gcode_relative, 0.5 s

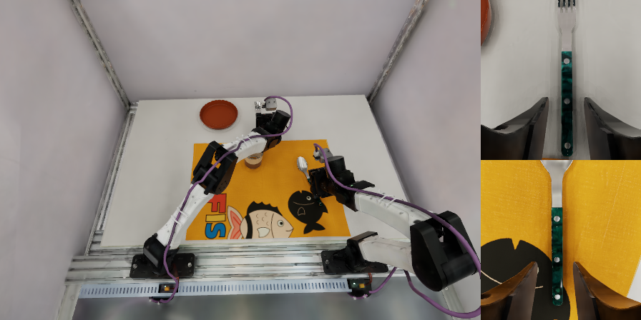R 255 -226 51, 64 15 -75, 24 -97 1, 36. L 557 -51 40, 89 11 -43, 11 -99 -4, 36. Camera -190 50 916, 55 0 -83, -2 -100 -1

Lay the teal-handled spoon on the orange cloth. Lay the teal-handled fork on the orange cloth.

T1 G91 G1 X4.6 Y1.4 Z-14.4 A0.0 B0.3 C0.0 S35.6
T2 G91 G1 X5.4 Y0.3 Z-13.7 A-0.1 B0.0 C-0.2 S36.2
